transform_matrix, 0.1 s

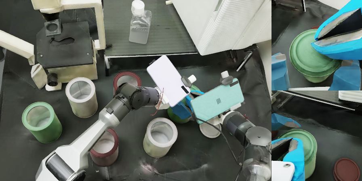R 382 -306 160, 78 24 -58, 30 -95 1, 0. L 384 -287 122, 21 -73 -65, -96 -28 1, 94. Camera 21 -6 923, 46 -13 -88, -15 -99 7
right matrix: 0.547 0.300 0.781 0.382 0.180 -0.954 0.240 -0.306 0.817 0.009 -0.576 0.160; gripper: 0.000
left matrix: 0.188 -0.960 0.206 0.384 -0.623 -0.278 -0.731 -0.287 0.760 0.010 -0.650 0.122; gripper: 0.094

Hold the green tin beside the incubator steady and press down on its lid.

right matrix: 0.576 0.300 0.761 0.378 0.184 -0.954 0.237 -0.308 0.797 0.003 -0.604 0.146
left matrix: 0.188 -0.961 0.205 0.382 -0.624 -0.278 -0.730 -0.286 0.758 0.010 -0.652 0.120
